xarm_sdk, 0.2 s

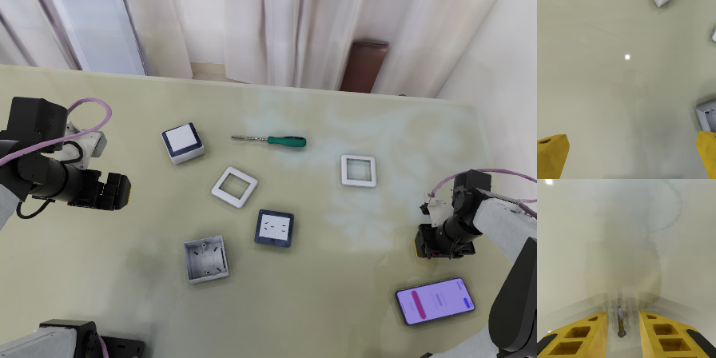R 288 -375 13, 0 -1 -100, 11 -99 1, 23. L 266 319 201, 32 -1 -95, -1 -100 0, 94. Camera 10 -17 804, 47 3 -88, 11 -99 2
right.set_servo_cartesian([288.0, -375.0, 13.3, 179.6, 0.0, 6.5])
right.set_gripper_position(207)
left.set_servo_cartesian([266.1, 318.7, 201.0, 179.7, -18.5, -0.7])
left.set_gripper_position(844)

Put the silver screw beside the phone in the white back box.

right.set_servo_cartesian([284.8, -373.4, 11.2, 180.4, 0.4, 6.3])
right.set_gripper_position(206)
left.set_servo_cartesian([266.3, 318.4, 201.1, 179.7, -18.6, -0.8])
left.set_gripper_position(850)
